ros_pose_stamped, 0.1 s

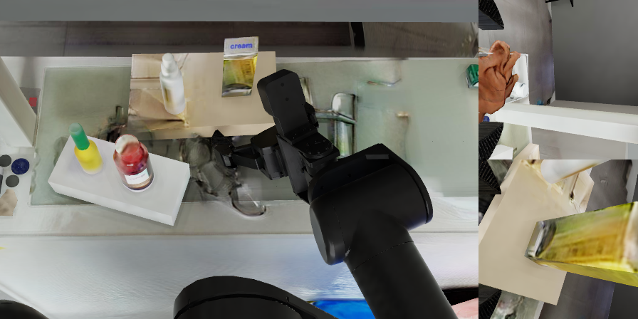R 442 -260 12, 68 36 -64, 47 -88 0, 105. L 260 222 164, 95 -15 -27, -15 -99 1, 105. Camera 5 -214 857, 40 -4 -92, -2 -100 3
right_pose: {position: {x: 0.4421, y: -0.2598, z: 0.0116}, orientation: {x: -0.880, y: -0.220, z: -0.409, w: 0.101}}
right_gripper: {position: 0.1052}
left_pose: {position: {x: 0.2601, y: 0.2217, z: 0.1636}, orientation: {x: 0.795, y: -0.056, z: 0.602, w: 0.049}}
left_gripper: {position: 0.1052}

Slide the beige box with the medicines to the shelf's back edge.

right_pose: {position: {x: 0.4374, y: -0.2640, z: 0.0129}, orientation: {x: -0.879, y: -0.221, z: -0.410, w: 0.099}}
